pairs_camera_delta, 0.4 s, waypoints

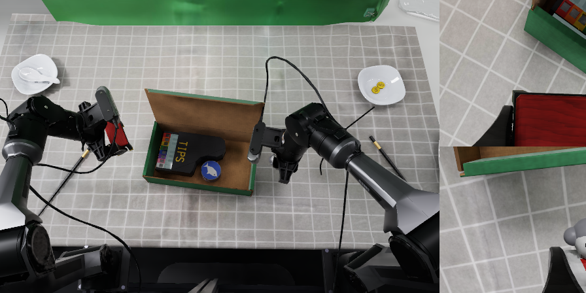R 147 34 785, -4 35 94, 23 -91 35, 30. L -249 -26 791, 38 13 91, 43 85 -30, 76. Camera 856, -2 -34 -94

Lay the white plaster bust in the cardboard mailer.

R: position x=-72 y=+4 z=+0 rotation rx=+1.6 ry=-0.8 rz=-3.1 grip=-10 | L: position x=+0 y=+0 z=+0 rotation rx=-0.1 ry=+0.0 rz=+0.0 grip=-11
